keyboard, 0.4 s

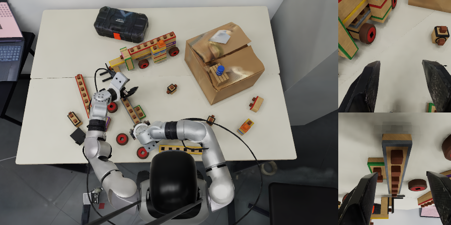R -140 971 263, -26 87 41, -84 0 -54, 55. L -168 921 438, 61 49 62, 72 0 -70, 47. Camera 1034, -1 95 32, 100 1 0

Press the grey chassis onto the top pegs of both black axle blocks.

R> w1 L> z2
